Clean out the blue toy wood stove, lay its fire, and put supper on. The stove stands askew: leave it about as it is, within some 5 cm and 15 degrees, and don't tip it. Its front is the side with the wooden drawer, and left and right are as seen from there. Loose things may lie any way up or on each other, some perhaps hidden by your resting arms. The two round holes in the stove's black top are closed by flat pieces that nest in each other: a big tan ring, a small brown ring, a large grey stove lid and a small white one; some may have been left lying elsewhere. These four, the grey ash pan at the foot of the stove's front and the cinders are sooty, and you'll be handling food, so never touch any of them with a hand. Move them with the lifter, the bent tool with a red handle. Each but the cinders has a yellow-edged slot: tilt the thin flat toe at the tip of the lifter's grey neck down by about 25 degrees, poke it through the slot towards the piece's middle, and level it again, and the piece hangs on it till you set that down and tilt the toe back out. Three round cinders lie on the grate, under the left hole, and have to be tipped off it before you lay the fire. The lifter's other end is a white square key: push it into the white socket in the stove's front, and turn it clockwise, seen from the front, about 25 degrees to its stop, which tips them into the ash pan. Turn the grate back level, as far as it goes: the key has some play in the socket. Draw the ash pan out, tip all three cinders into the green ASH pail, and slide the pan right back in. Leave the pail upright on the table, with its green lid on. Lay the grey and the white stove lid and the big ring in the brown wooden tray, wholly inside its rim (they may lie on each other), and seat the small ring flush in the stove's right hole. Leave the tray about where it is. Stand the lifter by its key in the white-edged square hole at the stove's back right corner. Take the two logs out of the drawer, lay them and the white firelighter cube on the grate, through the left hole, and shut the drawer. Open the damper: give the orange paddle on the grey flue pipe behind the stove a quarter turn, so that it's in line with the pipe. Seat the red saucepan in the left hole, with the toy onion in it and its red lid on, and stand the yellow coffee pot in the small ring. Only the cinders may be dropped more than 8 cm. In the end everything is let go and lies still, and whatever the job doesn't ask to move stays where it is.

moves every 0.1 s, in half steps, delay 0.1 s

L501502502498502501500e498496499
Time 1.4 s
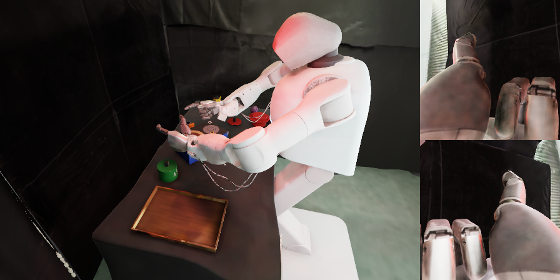C535 R480652533432494427567456441095e595618577 L458645485474489596409536479095e535610392

L505508506488510507500e495488503
L508516509475522513500e491476503
L509526505461528517500e486466504
L508538494450532520500e486458504
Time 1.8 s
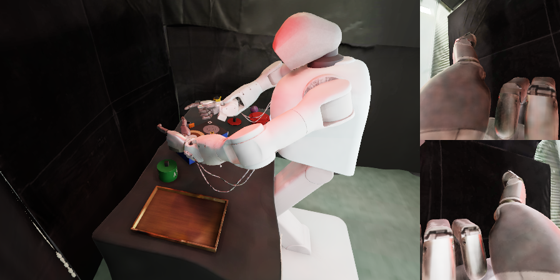C535 R480652533432494427567456441095e595618577 L459647486483497598406529484095e534608392

L501548475441534522500e486452504
L492556451435532522500e486448504
L481558425431526521500e489448503
L470552405430522518500e493448502
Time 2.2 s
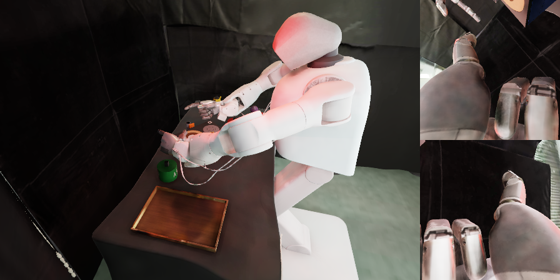C535 R480652533432494427567456441095e595618577 L460660478506547588400508503095e531596393

L464540393433516515500e496452501
L465526395442510512500e498460499
L471516412457506510500e500470500
L479506445475502507500e500482500
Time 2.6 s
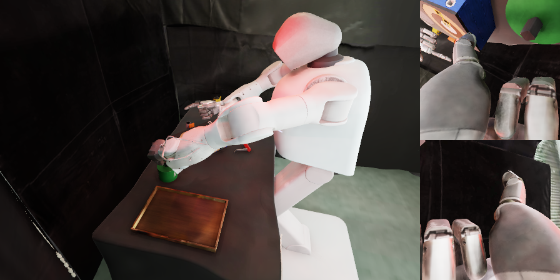C535 R480652533432494427567456441095e595618577 L454668458508580559401501512095e530587393

L493500481491500501500e500494500
hold
hold
hold
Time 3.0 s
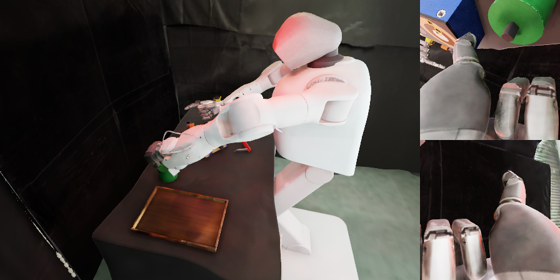C535 R480652533432494427567456441095e595618577 L451668452506586550401500513095e530585393

hold
L500506500500500500460
L501510502500500500460
L503512505500500500476
L501512502500498500490
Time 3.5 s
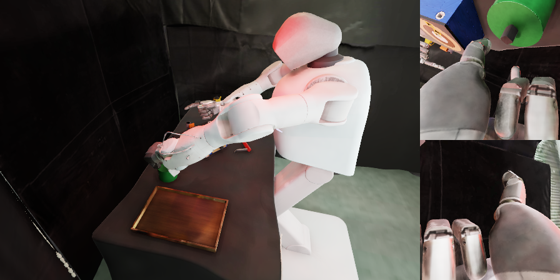C535 R480652533432494427567456441095e595618577 L451670452506587550401500513050e530586393

L503512503
L503512503
L503512503
L501512504500498500500
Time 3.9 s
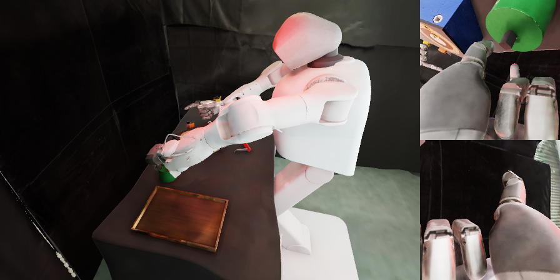C535 R480652533432494427567456441095e595618577 L452672452506587550401500512043e529587394

L501512504
L503512503
L501512502
L501512504
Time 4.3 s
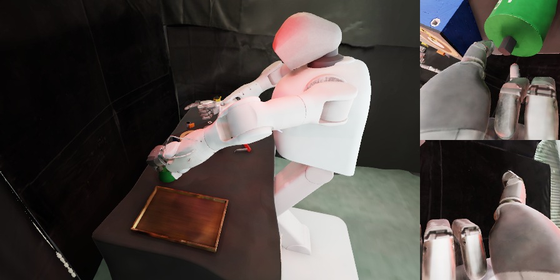C535 R480652533432494427567456441095e595618577 L452675453505587550401500511043e529589395

L502512507
L501512504
L501512504
L500510506
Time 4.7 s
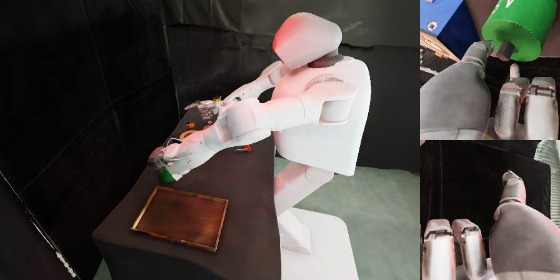C535 R480652533432494427567456441095e595618577 L452677453505587550401500511043e529590396

L500510506
L501512504
L501508502500500500460
L501502502500500500460
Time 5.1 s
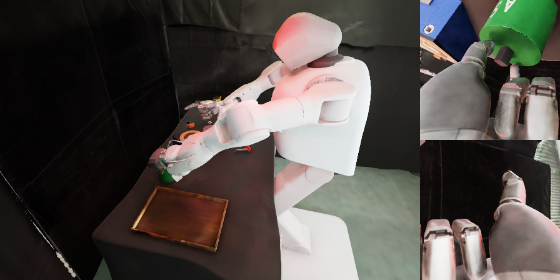C535 R480652533432494427567456441095e595618577 L452679454505587550401500511028e529592397

L499500502500500500490
L500500500500500500490
L500500500500500500490
L500490500
L500480500
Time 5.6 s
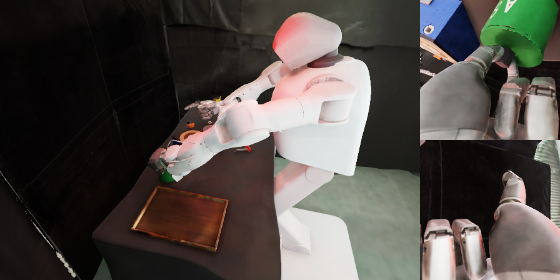C535 R480652533432494427567456441095e595618577 L452679455506587550401500511014e529592397

L498476499
L500476500
L500478500
L498478499
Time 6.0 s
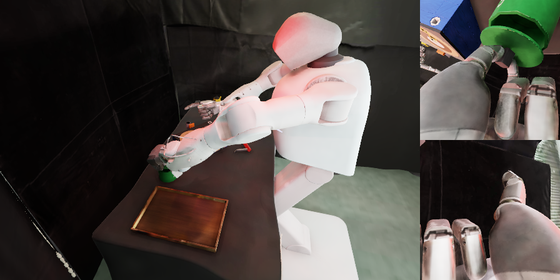C535 R480652533432494427567456441095e595618577 L452674455506587550401500511014e529588395

L499488498
L501496498
hold
hold
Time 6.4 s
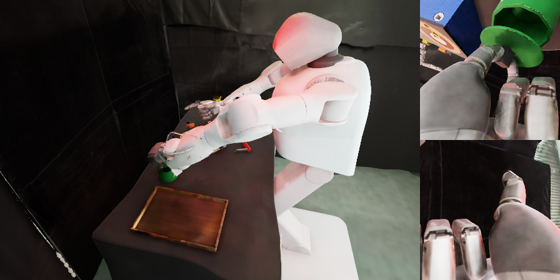C535 R480652533432494427567456441095e595618577 L452672455506587550401500511014e529587394

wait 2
L508504494e503500490
L534506479499502496490e516498461
L561502466499506496490e532498430
L572492461502508501490e545498413
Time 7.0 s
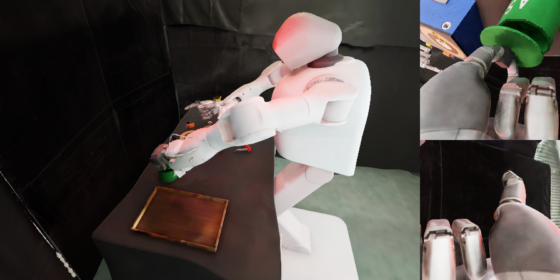C535 R480652533432494427567456441095e595618577 L458673452508587549401502513014e532586388

L569476465503506503490e553498414
L556470475502506507490e551498430
L532476485502504507490e534500458
L511490493e513500485
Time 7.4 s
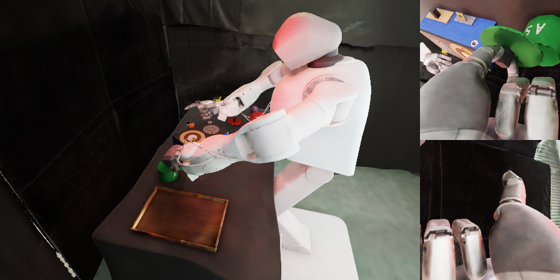C535 R480652533432494427567456441095e595618577 L472668446508586550402499519014e541586373

hold
hold
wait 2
L509526499e494506506
L533582489501504498490e484520518
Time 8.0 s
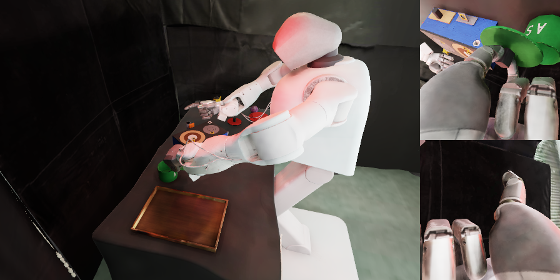C535 R480652533432494427567456441095e595618577 L473669445507586550402497519014e543586372

L555618479500508500490e479530527
L548594479499506502490e485526523
L523540492e493512508
L504506499
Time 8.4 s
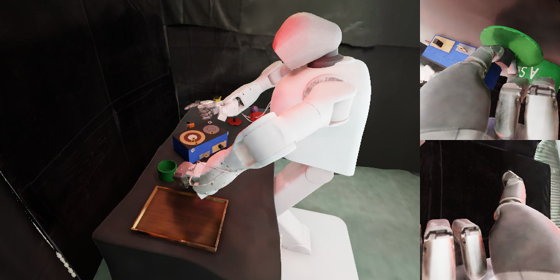C535 R480652533432494427567456441095e595618577 L481687442509586550403497522014e540591376

hold
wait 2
L500506500
L500510500500498500490
L502510501
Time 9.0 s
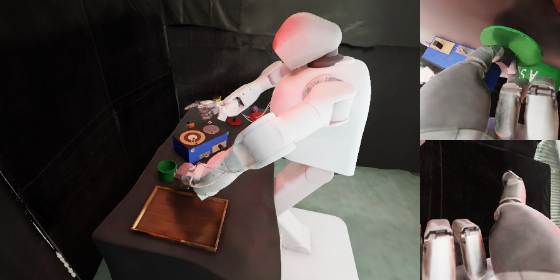C535 R480652533432494427567456441095e595618577 L481688442509586550403497522014e539591376

L500510500
L500506500
L499506502500498500490
L499508502
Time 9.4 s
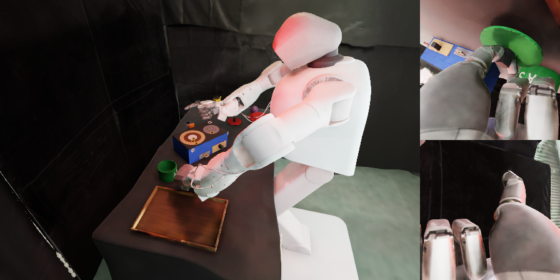C535 R480652533432494427567456441095e595618577 L481690442508586550402497521014e539592377

L500508500501498498490
L500508500
L502508501500498500490
L500506500
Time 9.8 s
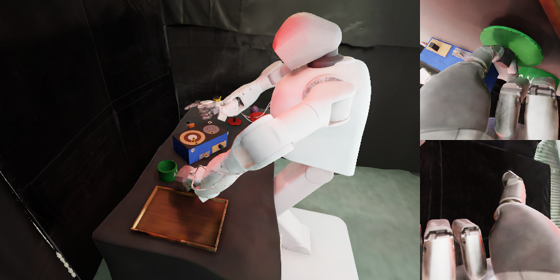C535 R480652533432494427567456441095e595618577 L481691442508586550402497520014e539593377

L500508500
L500508500
L502504501
L501504502
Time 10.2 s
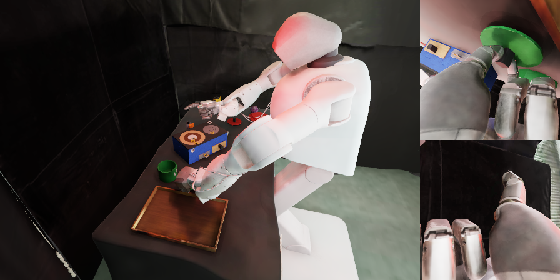C535 R480652533432494427567456441095e595618577 L481693441507586550402497519013e538594378

L500508500
L500506500
hold
hold
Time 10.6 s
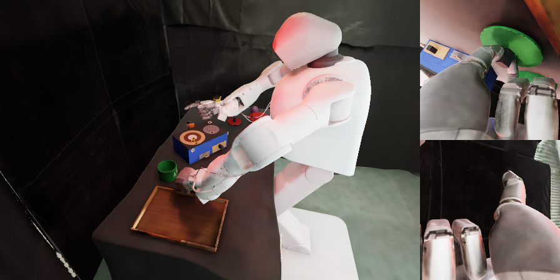C535 R480652533432494427567456441095e595618577 L481694442507586550402497519013e538595378

hold
hold
L500500500500498500522
L500500500500498500522
L500500500500500500513
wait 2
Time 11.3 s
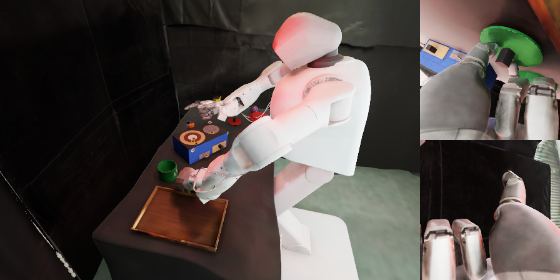C535 R480652533432494427567456441095e595618577 L482694442507586550402497519029e538595378

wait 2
L499492498
L500486494
L498484493
L498484493
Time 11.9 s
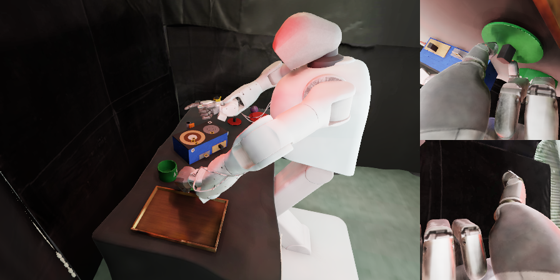C535 R480652533432494427567456441095e595618577 L481692441507586551402497519029e539594377

L500480494
L499478491
L499478491
L499480491
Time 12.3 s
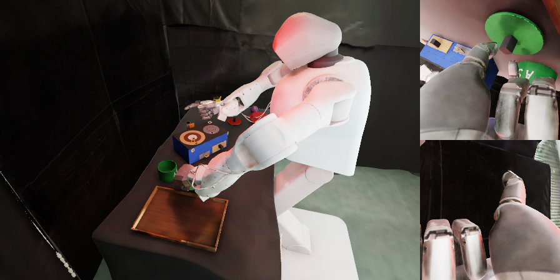C535 R480652533432494427567456441095e595618577 L481687440507586551402497519029e540591375

L498488493
hold
hold
hold
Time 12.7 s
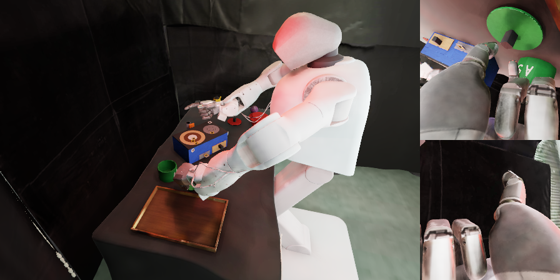C535 R480652533432494427567456441095e595618577 L481685439507586551402497519029e541590373

R490500499499500496500e492494500
R467502498498502480500e470474495
R447500496498506466500e450450491
R437492500500508460500e440432486
R444484506500508460500e443422482
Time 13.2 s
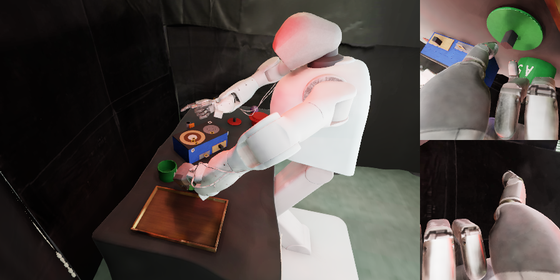C535 R472653533429506429555442440095e588611576 L481685439507586550402497519029e541590373

R459478511502510467500e457430485
R476480509502508480500e476454489
R491492503502502494500e491482495
hold
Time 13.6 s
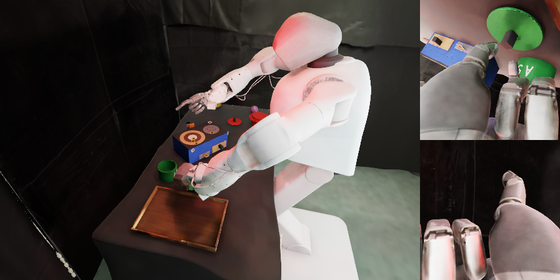C535 R464650535428521434539433437095e580598573 L481685439507586550402497519029e541590373

hold
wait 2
R512514489498502485500e494486498
R542548473498508453500e485456493
R576570471499516435500e481436488
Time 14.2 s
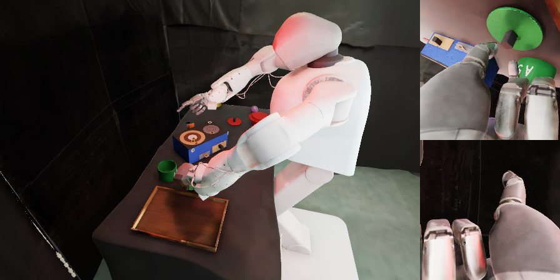C535 R467654533430529435530429436095e579596573 L481685439507586550402497519029e541590373

R572554484501514448500e486446490
R530518497500506479500e495476494
R504502499
hold
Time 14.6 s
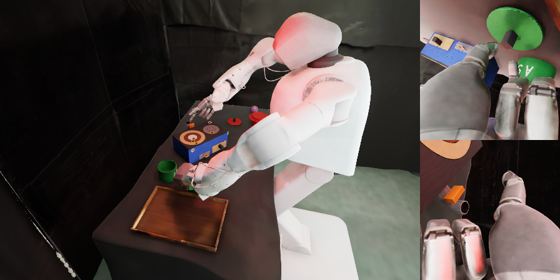C535 R478662530436548440503424436095e577587571 L481685439507586550402497519029e541590373

hold
hold
R500504500500500500460
R500508500500500500460
R500510500500500500463
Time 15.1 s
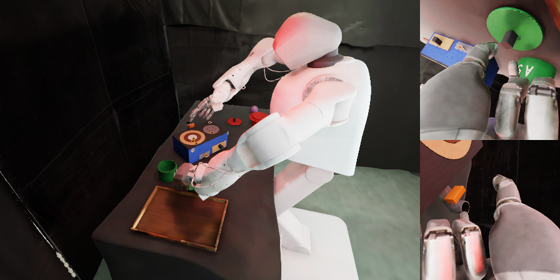C535 R478663530436548440503424436061e577587571 L481685439507586550402497519029e541590373

R500510500500500500477
R500510500500498500493
R500510500
R502510501
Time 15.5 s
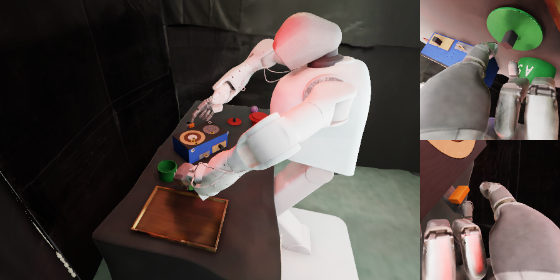C535 R478665530437548439504424436029e576589571 L481685439507586550402497519029e541590373

R502510499
R500510500e494496492
R500510500e492494491
R498508499
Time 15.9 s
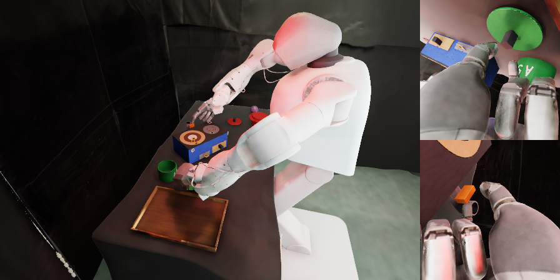C535 R478668530437548439504424436029e576589570 L481685439507586550402497519029e541590373

R500508500
R503506497
R503502497
R503500497
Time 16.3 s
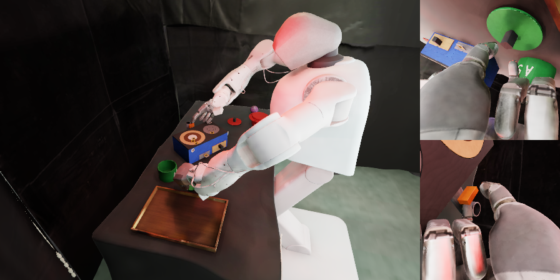C535 R478669530437548439504424436029e575589569 L481685439507586550402497519029e541590373

R503500497
R505500497
R507500498
R507500496
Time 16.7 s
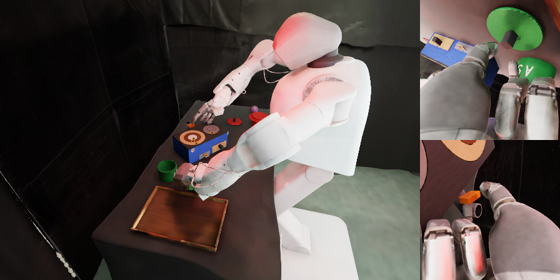C535 R479669529437548439504424436029e575589570 L481685439507586550402497519029e541590373

R507498496
R506498495
R506500495e495490494
R504500493e494488494
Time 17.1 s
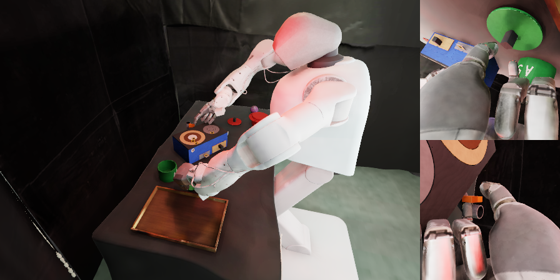C535 R481669528437548439504424436029e576589570 L481685439507586550402497519029e541590373

R503498490
R503498490
R500498492
R499500491
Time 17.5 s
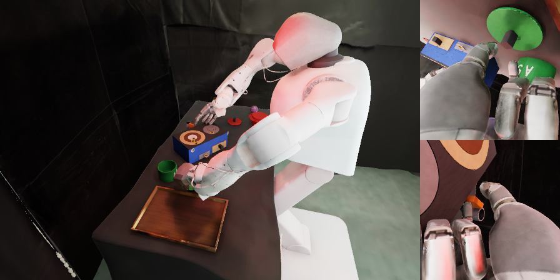C535 R482669526437548439504424436029e575588569 L481685439507586550402497519029e541590373

R498500493
R498500493
R496500493
R499498496e492488491
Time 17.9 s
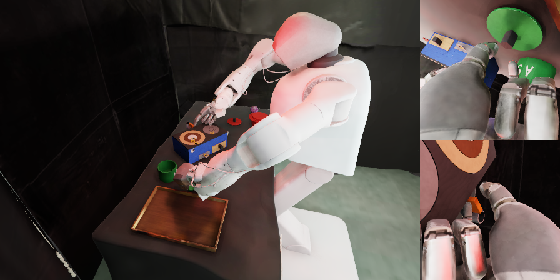C535 R481669525437548440504424435029e574588569 L481685439507586550402497519029e541590373

R504498499e495484494
R505498504
R505500504
R501492502
